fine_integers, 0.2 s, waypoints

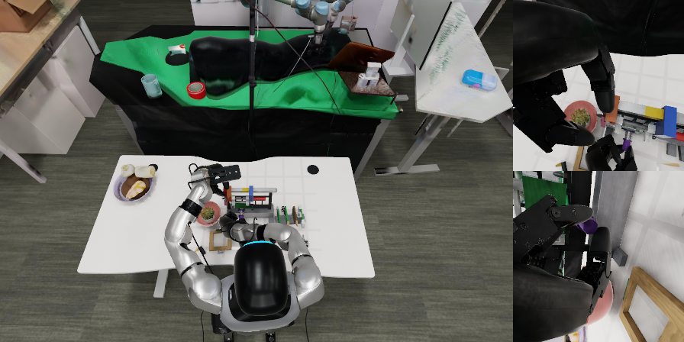R 342 47 70, 69 -53 -50, 11 76 -64, 16, tips -8 76 126, 1 101 124, -44 50 62. L 371 96 276, -38 -34 -86, -90 35 26, 29, tips -15 -68 126, -14 -107 125, -52 -47 58. Camera -146 11 1138, 57 -3 -82, -7 -100 -1
34186,4666,6984,-2033,22184,-8679,1583,-811,7584,12603,141,10100,12419,-4371,5040,6202,37093,9621,27586,15435,-21015,641,2886,-1490,-6815,12608,-1418,-10677,12503,-5157,-4729,5839

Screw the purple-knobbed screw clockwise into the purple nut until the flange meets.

34354,4710,7053,-1727,22367,-7697,0,-811,7596,12598,135,10126,12427,-4371,5040,6201,37030,9640,27650,15400,-20996,533,3412,-1483,-6865,12600,-1418,-10677,12503,-5157,-4729,5838
